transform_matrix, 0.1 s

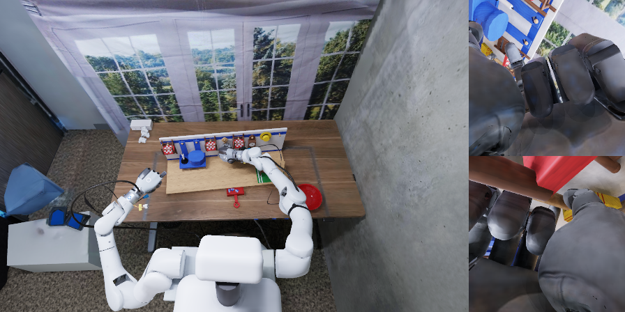R 732 50 108, 90 14 -41, 13 -99 -6, 10, tips -51 -148 239, -49 -165 239, -21 -128 155, -1 -126 152, 16 -134 143. L 447 358 258, 63 11 -77, 74 -37 56, 30, tips -72 153 216, -71 190 216, -33 154 119, -11 157 116, 4 170 108. Camera -157 -15 1381, 55 0 -83, 1 -100 0
right matrix: 0.418 0.126 0.900 0.732 0.000 -0.990 0.138 0.050 0.908 -0.058 -0.414 0.108; gripper: 0.010; thumb: -0.051 -0.148 0.239; index: -0.049 -0.165 0.239; middle: -0.021 -0.128 0.155; ring: -0.001 -0.126 0.152; little: 0.016 -0.134 0.143
left matrix: 0.221 0.742 0.633 0.447 0.923 -0.368 0.110 0.358 0.315 0.560 -0.766 0.258; gripper: 0.030; thumb: -0.072 0.153 0.216; index: -0.071 0.190 0.216; middle: -0.033 0.154 0.119; ring: -0.011 0.157 0.116; little: 0.004 0.170 0.108

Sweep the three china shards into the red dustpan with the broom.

right matrix: 0.417 0.126 0.900 0.737 0.003 -0.991 0.137 0.050 0.909 -0.055 -0.413 0.104; gripper: 0.000
left matrix: 0.221 0.742 0.633 0.447 0.922 -0.370 0.111 0.358 0.317 0.559 -0.766 0.258; gripper: 0.032; thumb: -0.072 0.154 0.216; index: -0.071 0.190 0.215
